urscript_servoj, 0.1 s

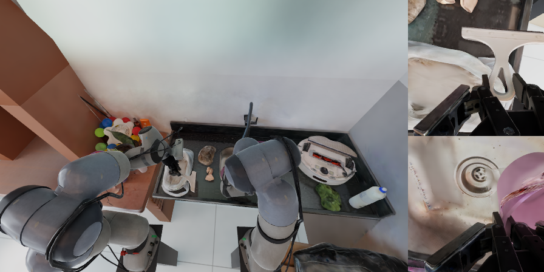R joints 54 16 -34 -168 17 202 0, 403 -263 24, 39 -12 -91, -5 99 -15, 9. L joints -6 -22 -14 -158 -33 130 -95, 321 122 171, -12 -32 -94, -97 -14 18, 35. Camera -126 -64 1058, 63 4 -78, 3 -100 -3
servoj([0.9355, 0.2743, -0.5933, -2.9314, 0.3045, 3.5174, -0.0019]) # right
rq_move(228) # right
servoj([-0.1095, -0.3795, -0.2358, -2.7496, -0.5783, 2.2734, -1.6642]) # left
rq_move(153) # left

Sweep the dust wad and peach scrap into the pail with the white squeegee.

servoj([0.9771, 0.2945, -0.6086, -2.9314, 0.3579, 3.5348, -0.0073]) # right
rq_move(255) # right
servoj([-0.1014, -0.3784, -0.4189, -2.7143, -0.4450, 2.3694, -1.9595]) # left
rq_move(254) # left
